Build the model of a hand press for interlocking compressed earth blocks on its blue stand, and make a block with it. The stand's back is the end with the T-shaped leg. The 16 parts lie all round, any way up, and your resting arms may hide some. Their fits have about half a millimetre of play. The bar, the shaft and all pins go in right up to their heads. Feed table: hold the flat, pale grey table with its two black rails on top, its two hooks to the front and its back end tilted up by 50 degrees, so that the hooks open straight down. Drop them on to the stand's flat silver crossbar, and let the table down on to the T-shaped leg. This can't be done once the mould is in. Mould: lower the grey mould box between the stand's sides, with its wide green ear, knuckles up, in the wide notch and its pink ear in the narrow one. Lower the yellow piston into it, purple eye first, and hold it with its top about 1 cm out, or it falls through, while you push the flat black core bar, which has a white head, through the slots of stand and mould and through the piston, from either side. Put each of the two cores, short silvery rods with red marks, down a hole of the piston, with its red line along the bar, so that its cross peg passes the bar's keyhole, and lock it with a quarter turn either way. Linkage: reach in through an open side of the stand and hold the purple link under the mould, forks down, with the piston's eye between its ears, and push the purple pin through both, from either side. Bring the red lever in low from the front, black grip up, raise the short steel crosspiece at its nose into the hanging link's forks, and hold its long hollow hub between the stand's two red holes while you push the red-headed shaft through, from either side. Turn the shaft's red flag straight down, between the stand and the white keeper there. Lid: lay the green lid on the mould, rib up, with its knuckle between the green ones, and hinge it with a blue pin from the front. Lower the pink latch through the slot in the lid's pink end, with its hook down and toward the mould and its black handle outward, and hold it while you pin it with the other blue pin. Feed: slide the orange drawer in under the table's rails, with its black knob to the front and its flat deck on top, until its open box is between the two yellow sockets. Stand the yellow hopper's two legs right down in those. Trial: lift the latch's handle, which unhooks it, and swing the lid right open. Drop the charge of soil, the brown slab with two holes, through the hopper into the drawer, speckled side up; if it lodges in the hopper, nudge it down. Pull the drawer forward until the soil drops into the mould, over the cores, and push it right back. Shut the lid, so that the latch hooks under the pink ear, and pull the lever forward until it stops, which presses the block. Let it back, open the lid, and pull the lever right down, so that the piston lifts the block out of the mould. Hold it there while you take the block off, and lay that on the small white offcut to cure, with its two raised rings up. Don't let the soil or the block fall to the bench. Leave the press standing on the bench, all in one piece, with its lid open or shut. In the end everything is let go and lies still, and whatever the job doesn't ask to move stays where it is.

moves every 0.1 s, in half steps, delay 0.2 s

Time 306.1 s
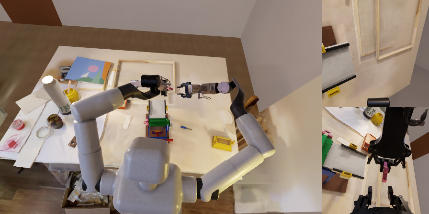C556 R530717427417547530496441581031e610696331 L515723434531580551502445584010e434661350

hold
R498504500
R498504500
R498504500
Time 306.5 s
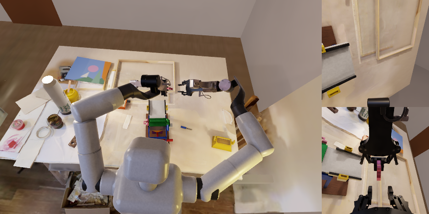C556 R531716428416545530501445584031e609696333 L515723434531580551502445584010e434661350

hold
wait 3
R492502503
R486506505
R477514508
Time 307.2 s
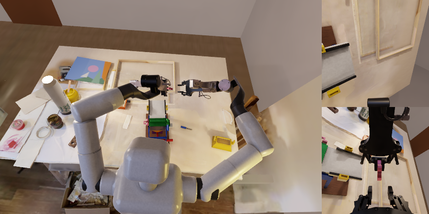C556 R530716429416546530501446584031e609696333 L515723434531580551502445584010e434661350

R471520511
R476516506
R480514504500500500500
R480512506
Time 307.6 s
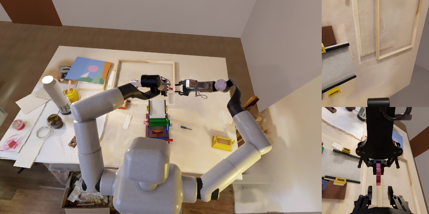C556 R526718430416545530501446584031e607696335 L515723434531580551502445584010e434661350

R480516506
R484512503
R488510503
R488508503
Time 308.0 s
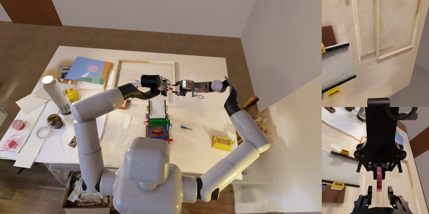C556 R522720431416545531501445584031e606696337 L515723434531580551502445584010e434661350

R488510503
R490508503
R492508503500500500489
R492506503500500500489
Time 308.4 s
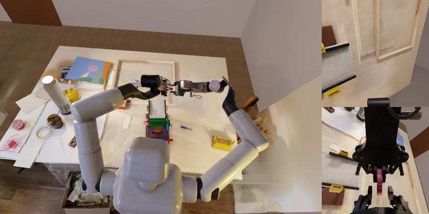C556 R520721432416545531501445584031e605697338 L515723434531580551502445584010e434661350

R496506502500500500492
hold
R502502500502500500479
R500500500502500500479
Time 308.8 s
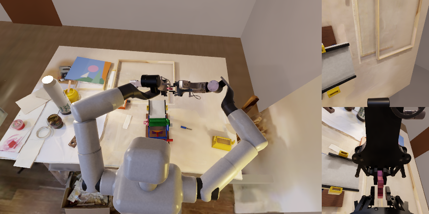C556 R519722433416545530502446584021e605697339 L515723434531580551502445584010e434661350

R500500500500500500489
R502500500500500500491
R502500500500500500491
R502500500500500500491
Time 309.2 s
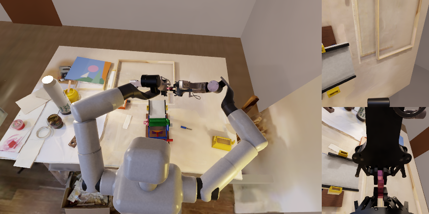C556 R519722433416545531502445584010e605697339 L515723434531580551502445584010e434661350

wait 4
L500500500500500500521
L500500500500500500521
L500500500500498500518
L500500500500498500505
hold
hold
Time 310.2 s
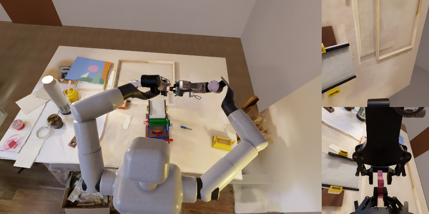C556 R519722433416545531502445584010e605697339 L515723434530580552502445584029e434661350

hold
L500494496
L497490492
L492478483
L488468477
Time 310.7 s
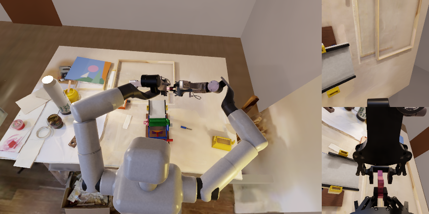C556 R519722433416545531502445584010e605697339 L515722434530580552501445584030e434661350

L486460475
L486460477
L488470483
L493480489
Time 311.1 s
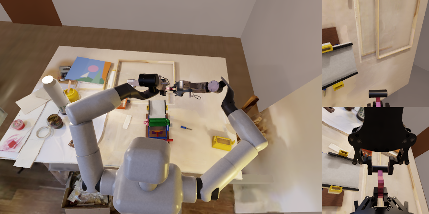C556 R519722433416545531502445584010e605697339 L513716430530580552501446584030e431658346

L495492492e488502501
L498498496e490506505
hold
L500504500
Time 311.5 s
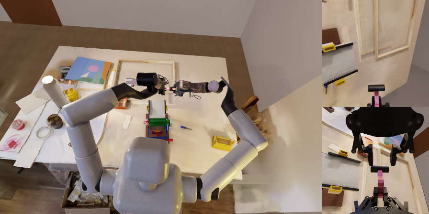C556 R519722433416545531502445584010e605697339 L511712428530580552501445583030e429657344

hold
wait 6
L498498496499502494500
L495496494497504490500
L489496487494506482500
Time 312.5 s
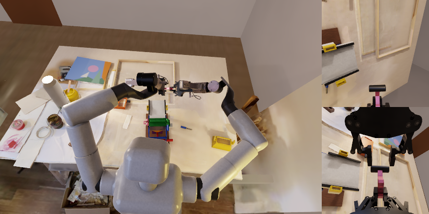C556 R519722433416545531502445584010e605697339 L511713428531580552501445584030e428657345

L486494479492508477500
L482492478489510473500
L482490478489510471500
L486494483492508479500
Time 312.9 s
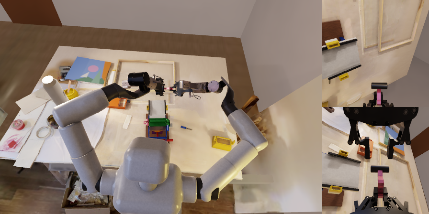C556 R519722433416545531502445584010e605697339 L509711425544577547498449586030e419660345

R498498496498498502491 L486494483492508479500
R495496492497496506491 L486492477492510475500
R495496494497498506491 L484496483492506479500
R495496488495496512491 L486496483492506479500
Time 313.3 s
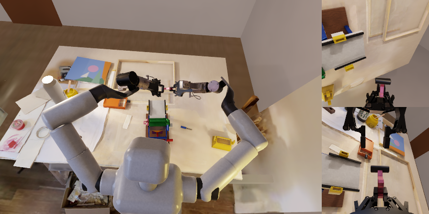C556 R519722432415544530501446584010e605697339 L507709421559571539496454589030e407665344

R490490481492494519491 L488492479492510477500
R492494481491494517491 L486494483492508479500
R492492481491494517491 L489494485492506481500
R490490477492492521491 L488494481492508479500
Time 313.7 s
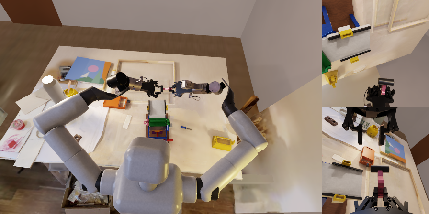C556 R517720430411537526503449586010e605699339 L504707419570563533494459591030e399670343

R490490477490492521491 L486494481492508477500
R495498484493496513491 L491498489495504486500
R495496484493496515491 L493498489495504486500
R492490481492492519491 L492492483494508480500
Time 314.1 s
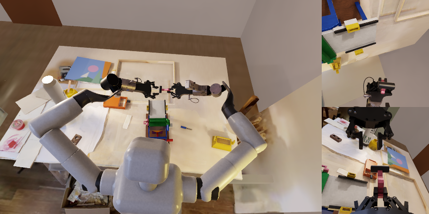C556 R514717425405526518505455589010e606702339 L501706416581553526492465593030e392676342

R490490477490490521491 L484494481492508479500
R495496488493496513491 L491498489495504486500
R493496487493496513491 L493496489495504486500
R492490479492494519491 L490492483494508480500
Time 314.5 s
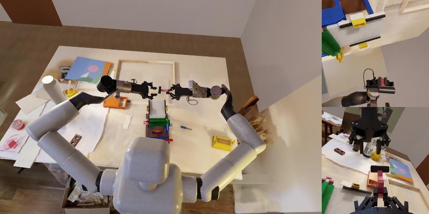C556 R512715421402514513506460591010e607705339 L499704413587544521492470595030e387681340

R490490475490492521491 L486492483492508479500
R495496484493494513491 L491498489495504486500
R495496484493494515491 L493496487495504486500
R490490481492494519491 L490492483494508480500
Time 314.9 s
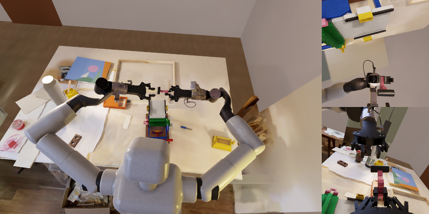C556 R511713417400503508506465594010e607708339 L497703411593534516493474596030e384686339

R488492475490492521491 L486494483492508479500
R493494485493494513491 L491498491495504486500
R495496484493494513491 L491496489495504486500
R492490483493494517491 L490492483494508482500
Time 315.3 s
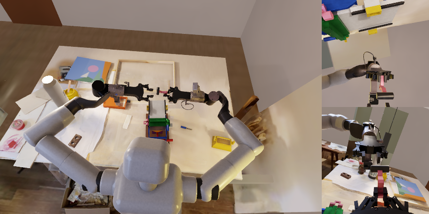C556 R508711413400491503506471595010e607711339 L495701408597523511494479598030e381690338

R490494479492492519491 L489496485492508481500
R490494483493494515491 L491496489495504484500
R491496485493494513491 L493496491495504488500
R493492485493494513491 L495496488495504488500
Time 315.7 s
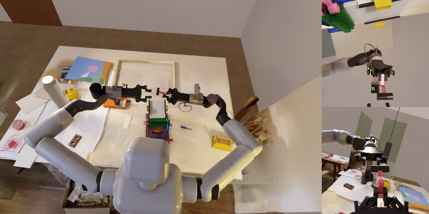C556 R507708410402480500505476597010e607714339 L493700406599512506496483599030e380693338

R493496485493494513491 L493498493497504490500
R493496487495496512491 L493498493497504490500
R493496487495496511491 L495496494497502490500
R495496488495496509491 L495496494497502492500
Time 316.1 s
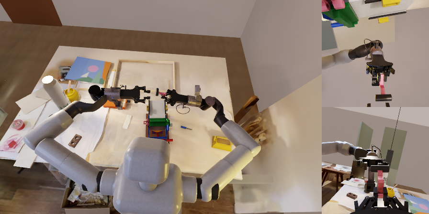C556 R506707407404472497503480598010e606716340 L491699404600505503498486599030e378695337

R497498494498498504491 L497498494
R497498494498498504491 L500498496
R497496492497496506491 L500498498500500496500
R495498492497496508491 L498498496
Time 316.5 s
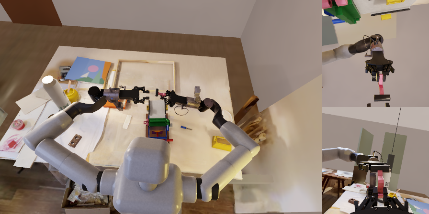C556 R505706406406467496502482598010e606718340 L491699403600501501499487599030e378697337

R495500492497498506491 L500500496498502496500
R497498492497498506491 L500498496
R499496494497498506491
R500498496498498504491
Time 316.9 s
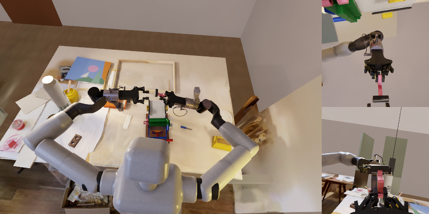C556 R504705404407463495501484599010e606719340 L490698403600498501499488599030e378697337

R497498494498498504491 L500498498500500498500
R497498492497498506491
R497500494497498506491 L500498498500502496500
R497500494496498504491
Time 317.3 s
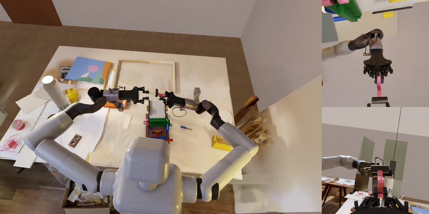C556 R503704403409459495501486599010e606720340 L490698403600498501499488599030e378697337

R497498494498498504491
R497496494499496506491
R497498494497496506491e496518500
hold
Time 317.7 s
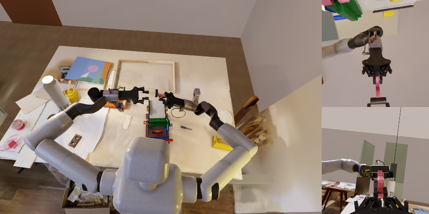C556 R503704402410457494500487599010e605721340 L490698402600496500499489599030e378698337

hold
hold
hold
L506500499
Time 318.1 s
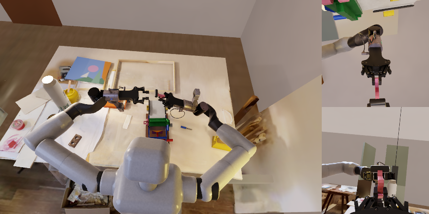C556 R502703401411454493499488599010e605723340 L490698402600496500500488599030e378698337

L514498499
L522498498
L524498498498500502500
L524500496
L520500496
L516500497
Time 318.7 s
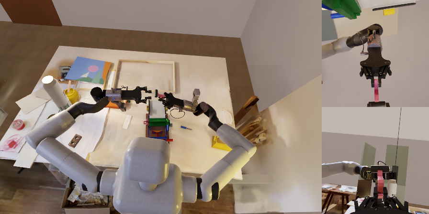C556 R502704401411454493498488599010e605723340 L494698403600497501499489599030e379697339

L514498497
L514498497
L516500497
L516500497
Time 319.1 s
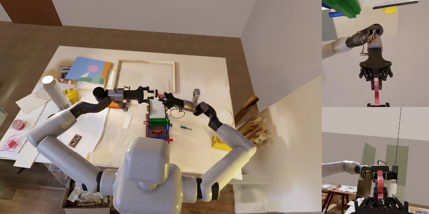C556 R502704401411454493498488599010e605723340 L497697403600497501499489599030e380696340

L514500497
L512500497
L510500497
L508500497
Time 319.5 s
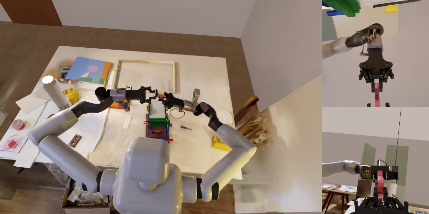C556 R503704401411454493498488599010e605723340 L499697403600497501499489599030e381695341

L508498497
L508498497
L510498497
L510498497
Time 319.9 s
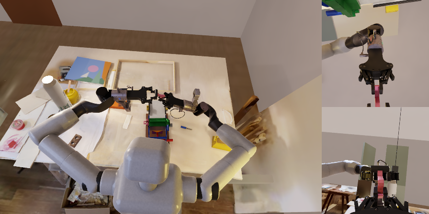C556 R502703401411454493498488599010e605723340 L500698403600497501499489599030e382695342

L510498497
L508500497
L508500497
L506500497
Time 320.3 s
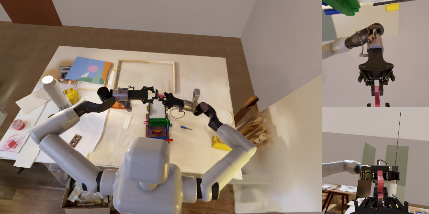C556 R502703401411454493498488599010e605723340 L502697403600497501499489599030e383694343

L508500497500500500491
L508500497500500500490
L508500497500500500493
L504500498
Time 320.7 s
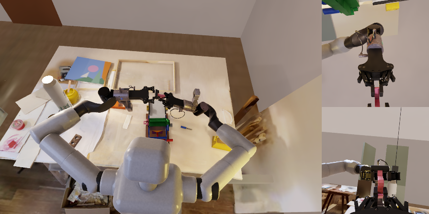C556 R502703401411454493498488599010e605723340 L503697403600497501499489599025e383694343

L504500498
L502500498500500500480
L502500498500500500480
L502500498500500500488
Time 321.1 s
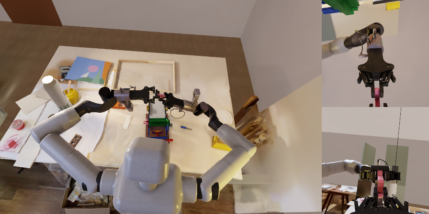C556 R502704401411454493498488599010e605723340 L504697403600497501499489599017e383694344

L500500498500500500491
L500500498500500500491
L500500498500500500491
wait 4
R500500500500502500521
R500500502500502500521
R500498500500500500518
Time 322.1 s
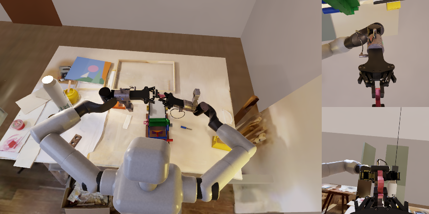C556 R502704401411454493499488599010e605723340 L504697402600497501499489599010e383694344

hold
hold
hold
hold
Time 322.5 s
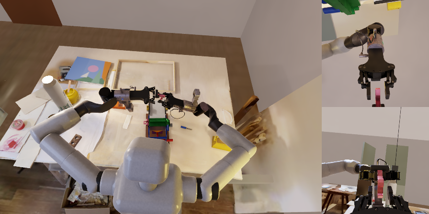C556 R502704401411454494499489599029e605723340 L504697402600497501499489599010e383694344

R506502501
R512504503
R524512504
R533518505
R527516506
R522512504
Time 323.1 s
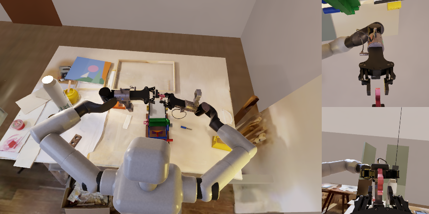C556 R505705401411454493498488599029e606723340 L504697402600497501499489599010e383694344

R520510502
R520508504
R516508503
R514508503
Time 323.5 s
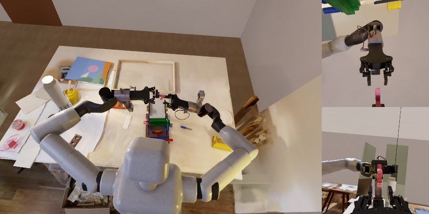C556 R510707402411454493498488599029e607724338 L504697402600497501499489599010e383694344

R510506503
R510504503e501516494
R512506501e501518494
R512506503
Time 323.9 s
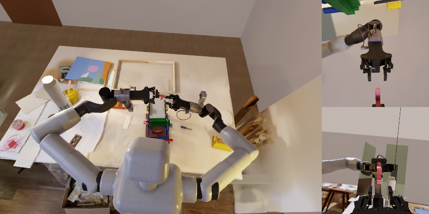C556 R512709402411454493498488599029e607725337 L504697402600497501499489599010e383694344

R506504501
hold
hold
hold
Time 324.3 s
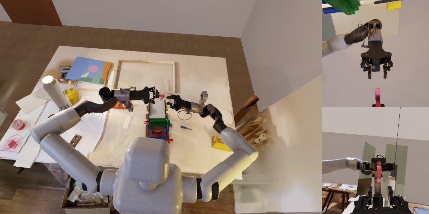C556 R513709402411454493499488599029e607727337 L504697402600497501499489599010e383694344

hold
R502504500504502496500
R502506500505502491500
R506510501510506483500
R506516503516508476500
R510518503520508472500
R510520503521510470500
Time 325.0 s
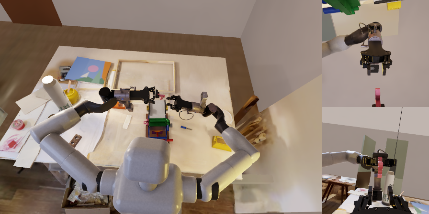C556 R514711402408460494500485599029e608725336 L504697402600497501499489599010e383694344

R514520505521512468500
R512518503521510468500
R512518503524508472500
R510518501526506474500
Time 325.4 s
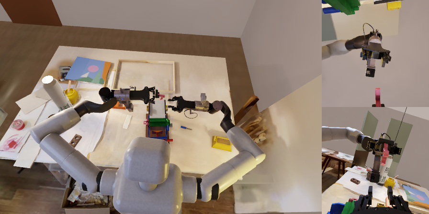C556 R516717403401485496501469595029e612719332 L504697402600497501499489599010e383694344

R510518501528506475500
R510516503530506477500
R512518503530506477500
R512520501530506477500
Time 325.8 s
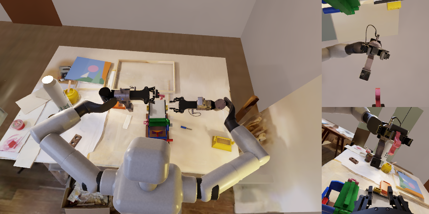C556 R518722403400505500498452588029e614715329 L504697402600497501499489599010e383694344

R510518501530504479500
R510518501530502479500
R510518501532498481500
R510518499535496483500
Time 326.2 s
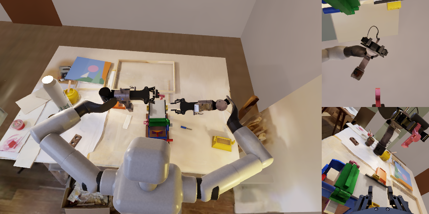C556 R520727404402521507492435575029e615713326 L504697402600497501499489599010e383694344

R510518501533496483500
R510518501533496483500
R508518501535496485500
R508518501535494485500
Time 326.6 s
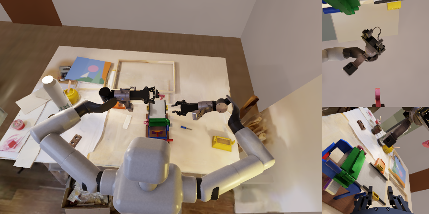C556 R523732404406532511480421558029e616713324 L504697402600497501499489599010e383694344

R510520499533492485500
R510520499531490487500
R510520499531486487500
R508522501531486487500
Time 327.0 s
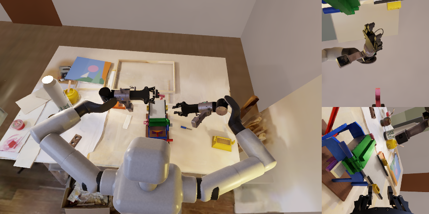C556 R525736405409539515468412536029e617713323 L504697402600497501499489599010e383694344

R508522503531486487500
R508522499531484487500
R508522501529484487500
R508522501527482486500
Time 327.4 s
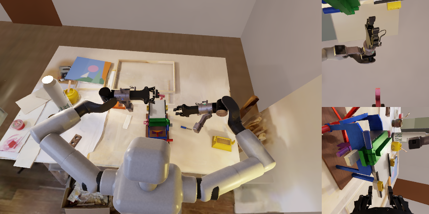C556 R527741405412545516456411511029e617715323 L504697402600497501499489599010e383694344

R508524501527478486500
R508522501527478486500
R506524501525478486500
R506522499525476486500
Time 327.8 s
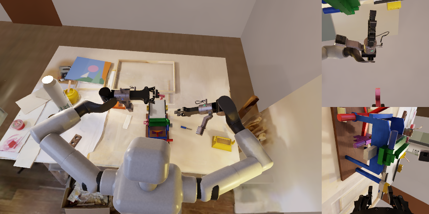C556 R529746405416552514447417485029e616717324 L504697402600497501499489599010e383694344

R506522499523476486500e495468514
R510520501522476482500
R510518503520476482500
R508520501518474482500
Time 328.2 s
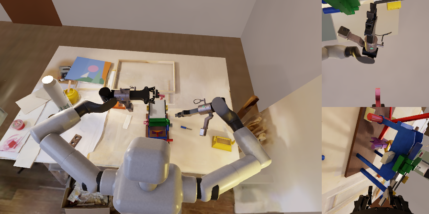C556 R531751405419558510443426465029e615717327 L504697402600497501499489599010e383694344

R508522501518474480500
R506518503516474480500e486462521
R506520503516474478500e484450522
R512520505518474474500
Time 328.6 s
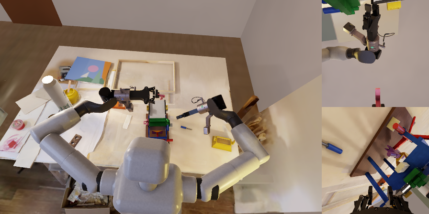C556 R533757405427569504442443442029e613714331 L504697402600497501499489599010e383694344

R512520503514474475500
R510520501512476475500
R510522503512476473500
R508522503512476473500e472448523
